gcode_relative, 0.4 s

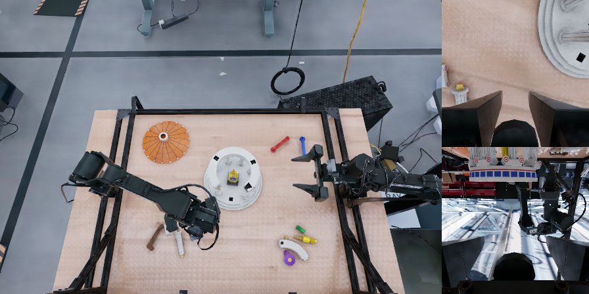R 13 -221 209, 3 100 1, -100 3 -1, 80. L -108 108 94, 9 -12 -99, 32 -94 14, 32. Camera -265 1 1040, 41 3 -91, 1 -100 -2

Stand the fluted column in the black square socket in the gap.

T2 G91 G1 X-1.7 Y5.2 Z-6.6 A0.1 B-0.4 C-2.3 S33.3
